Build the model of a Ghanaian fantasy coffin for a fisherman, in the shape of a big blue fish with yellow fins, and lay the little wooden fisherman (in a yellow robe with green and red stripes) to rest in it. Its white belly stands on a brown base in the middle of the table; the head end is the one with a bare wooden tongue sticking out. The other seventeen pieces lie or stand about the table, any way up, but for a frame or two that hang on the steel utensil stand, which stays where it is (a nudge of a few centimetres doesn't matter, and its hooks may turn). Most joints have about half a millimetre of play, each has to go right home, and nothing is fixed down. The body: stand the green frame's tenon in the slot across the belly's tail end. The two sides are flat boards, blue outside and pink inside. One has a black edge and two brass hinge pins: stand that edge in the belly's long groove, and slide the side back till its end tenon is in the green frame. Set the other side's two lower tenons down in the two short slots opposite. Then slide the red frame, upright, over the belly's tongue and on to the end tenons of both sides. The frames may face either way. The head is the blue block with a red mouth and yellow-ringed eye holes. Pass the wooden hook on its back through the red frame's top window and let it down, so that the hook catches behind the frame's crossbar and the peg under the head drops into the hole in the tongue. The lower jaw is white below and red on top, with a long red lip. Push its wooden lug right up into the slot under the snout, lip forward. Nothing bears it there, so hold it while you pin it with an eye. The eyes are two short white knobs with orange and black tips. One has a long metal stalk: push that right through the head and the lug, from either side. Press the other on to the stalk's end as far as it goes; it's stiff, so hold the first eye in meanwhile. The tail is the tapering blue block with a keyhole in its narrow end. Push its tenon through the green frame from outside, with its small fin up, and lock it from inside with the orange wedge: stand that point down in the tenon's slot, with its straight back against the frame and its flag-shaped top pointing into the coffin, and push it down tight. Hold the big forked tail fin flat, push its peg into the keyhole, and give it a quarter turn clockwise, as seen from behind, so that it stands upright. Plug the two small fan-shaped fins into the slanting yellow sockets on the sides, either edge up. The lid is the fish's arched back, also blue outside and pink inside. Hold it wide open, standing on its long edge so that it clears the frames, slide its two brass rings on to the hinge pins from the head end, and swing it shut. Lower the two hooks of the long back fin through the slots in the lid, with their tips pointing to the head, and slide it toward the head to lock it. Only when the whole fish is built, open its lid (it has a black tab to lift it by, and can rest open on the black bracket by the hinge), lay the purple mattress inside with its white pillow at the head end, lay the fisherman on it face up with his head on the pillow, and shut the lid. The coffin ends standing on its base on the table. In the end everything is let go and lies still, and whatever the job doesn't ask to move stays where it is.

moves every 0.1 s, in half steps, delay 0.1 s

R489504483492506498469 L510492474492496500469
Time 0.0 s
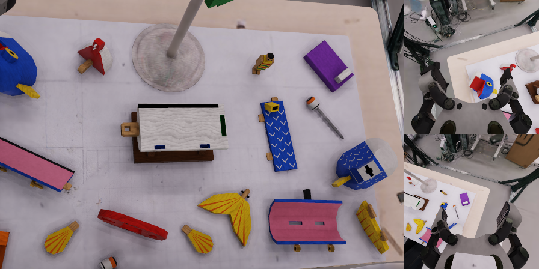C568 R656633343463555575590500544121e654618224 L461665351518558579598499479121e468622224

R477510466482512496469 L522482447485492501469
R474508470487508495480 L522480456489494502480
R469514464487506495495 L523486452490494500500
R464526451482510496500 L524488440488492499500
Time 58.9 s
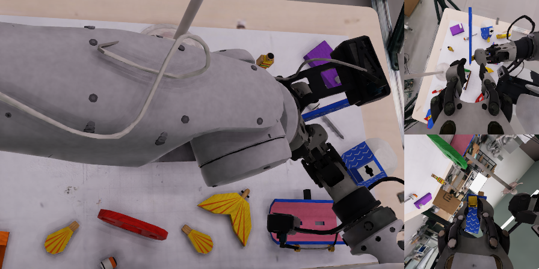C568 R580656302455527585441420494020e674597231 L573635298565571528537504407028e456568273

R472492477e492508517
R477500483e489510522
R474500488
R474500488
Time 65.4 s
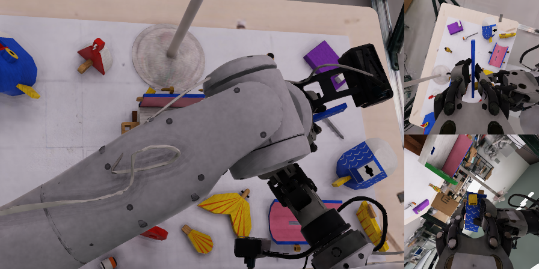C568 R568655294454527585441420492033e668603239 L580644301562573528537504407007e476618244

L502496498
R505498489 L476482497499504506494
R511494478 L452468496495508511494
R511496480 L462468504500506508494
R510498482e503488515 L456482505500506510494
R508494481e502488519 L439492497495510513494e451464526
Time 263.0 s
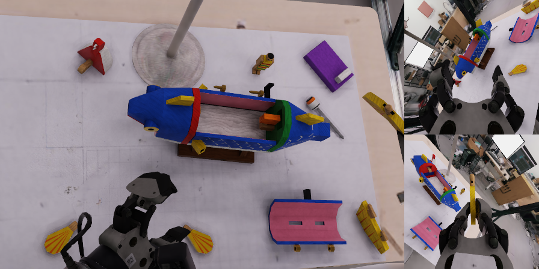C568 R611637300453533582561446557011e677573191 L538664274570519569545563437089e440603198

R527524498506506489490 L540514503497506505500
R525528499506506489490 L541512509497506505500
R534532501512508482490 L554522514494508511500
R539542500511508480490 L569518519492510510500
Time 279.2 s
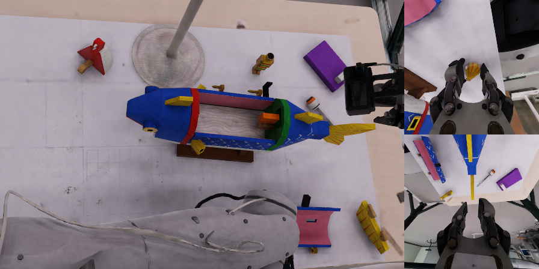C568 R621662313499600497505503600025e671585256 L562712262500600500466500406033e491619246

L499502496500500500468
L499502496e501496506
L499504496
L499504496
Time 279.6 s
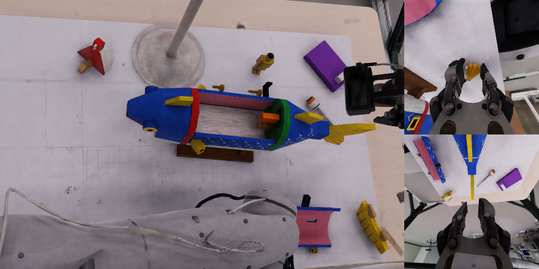C568 R621662313499600497505503600025e671585256 L562712262500600501467501406033e491618246

L499502496
L499502496
L499504496
L499504496
L499502496
L499502496
L499504496
L499504496
L499502496
L499502496
R490496492504506509540 L499488496
R477490485508512518540 L499474496
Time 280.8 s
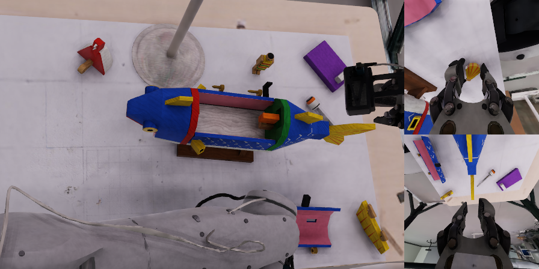C568 R620662313497600498506503600031e672584255 L562712261500600500466500406033e491618247

R468492477511516523540 L498466498
R459496471512518527533 L498462502
R453506461510518527521 L488462499501496496490
R452514457510518527509 L482462498500492492490
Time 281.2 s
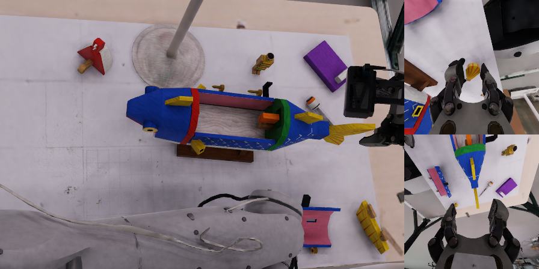C568 R611660309479597508518496598084e676582248 L560706260500600500466500406033e487618247

R448522456510516527500 L478468499500490492490e451486510
R451528454509516524500 L482470500502490490490e454484512
R467524464505510515500 L487478501501494494490
R467528464505508513500 L488482497501494494490
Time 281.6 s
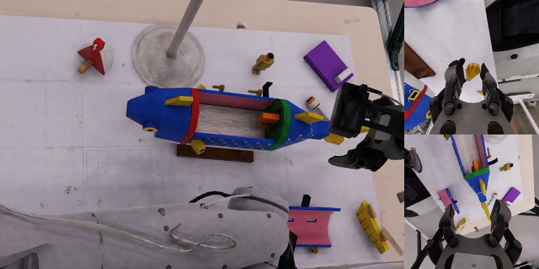C568 R600664302463591519531493595089e679580241 L557699260506600501473502404033e478616248

R456532468510514521500 L488478499502492492490
R462532461504510517500 L490480500502492492490
R463536461504510517500e497526477 L492480498502492492490
R454538467508514520500e493538474 L490480498502492492490e468484507
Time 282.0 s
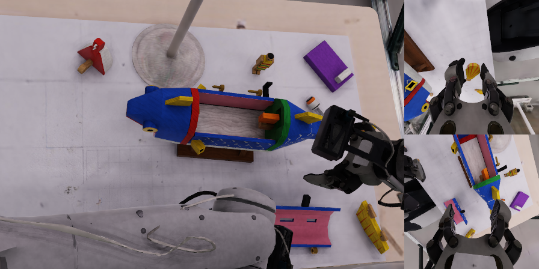C568 R592669297454584528539491591089e680581238 L554696260510599502479505402033e472614248

R458538460504512519500 L490482500502494492490e473482510
R459542462504510519500 L487478503504494493490
R458548466508512520500 L485474501505490489490
R465544466505510515500 L490478500502490490490
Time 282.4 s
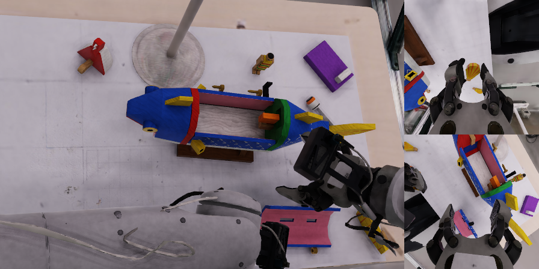C568 R583675292445574539549491587089e678588234 L552692260516599505485507401033e466612247

R470542469503510515500 L485470503505486485490
R468542477506512518500e477550466 L482456508511480478490
R473542474505510515500e477548464 L477454509514478474490
R478536479501510513500 L483456511516480473490
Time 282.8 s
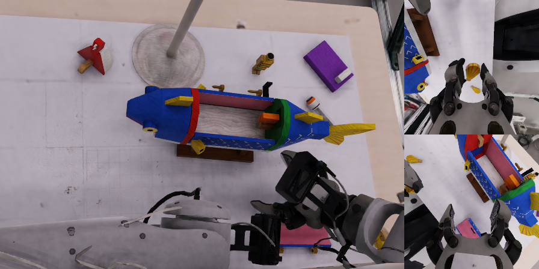C568 R576683287440565546556493582089e674597230 L548685262528595514498515401033e455609242

R483532486504508511500 L487464513518482473490
R484530488506508511500 L492470517520482474490
R485534484504508511500 L498476518524484475490
R485532484504508511500 L502480519526488475490
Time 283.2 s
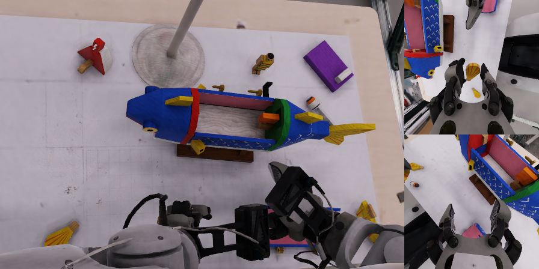C568 R573689285437557552562496579089e670603226 L547677267543584533516529406033e445604234

R492520490501504506500e484522478 L507490516526492477490
R497510493e494510482 L508496518528492477490
R503504503 L512502519529496480490
R502504498 L515506518529500482490
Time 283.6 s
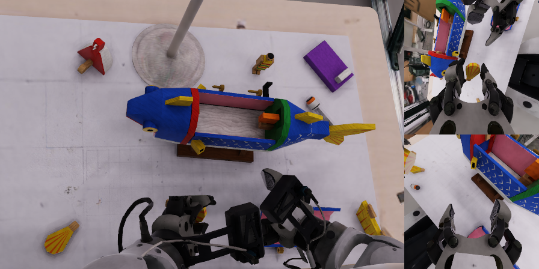C568 R571691284436555554564498577089e668607223 L549674273554566553529544415033e442604228

L520510519531502482490
L522512519532504485490
L523516517532506486490
L524518520534510487490
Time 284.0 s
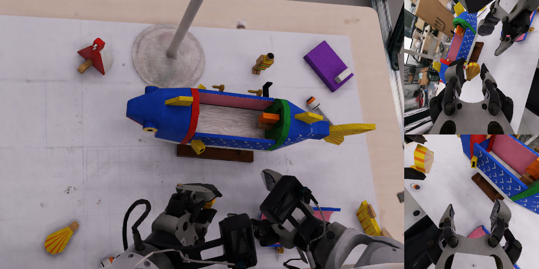C568 R571692283436555554564498577089e667607223 L553675278562543565535559427033e445608225

L525520518533512489490
L523522515533514491490
L524522513533516491490
L524524513532518493490
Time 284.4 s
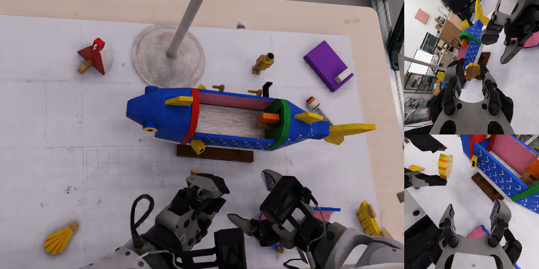C568 R571692283436555554564498577089e667607223 L558678282572520567535573441032e453613227

L520526511531520497490
L520522511529522496490
L510514508517512498490e532518493
L506514510510506500490e528516486
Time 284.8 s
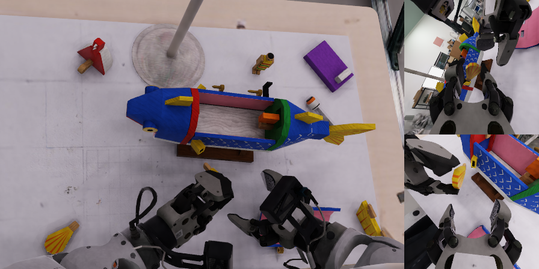C568 R571692283436555554564498577089e667607223 L562682283581503558530583453032e462618229

L509514504511506498490
L509514504508506500490
L502510509
L495504513
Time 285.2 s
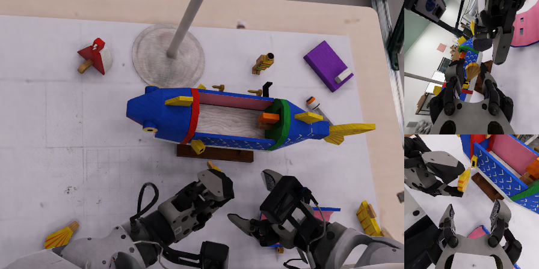C568 R571692283436555554564498577089e667607223 L563684284584500554528586457032e467621228

L494502517e509506488
L495502515e510508484
L496500509
hold
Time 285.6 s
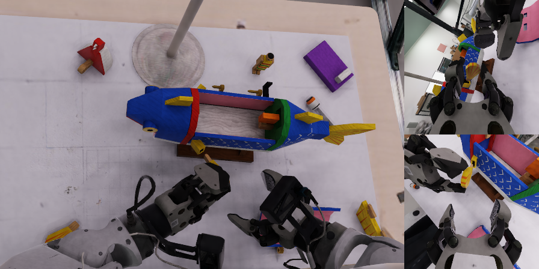C568 R571692283436555554564498577089e667607223 L562685287584499554528586457032e468621227

hold
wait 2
L502500500502500500490
L502500502503500503490
hold
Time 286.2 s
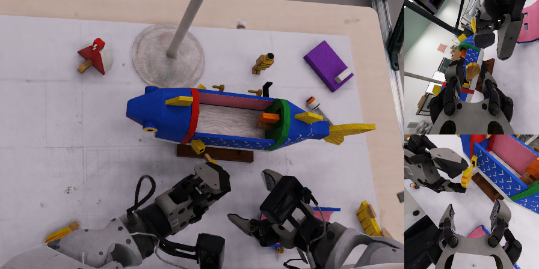C568 R571692283436555554564498577089e667607223 L562685287584500554528586458032e468621227

hold
L495500505
L492502510
L492504510
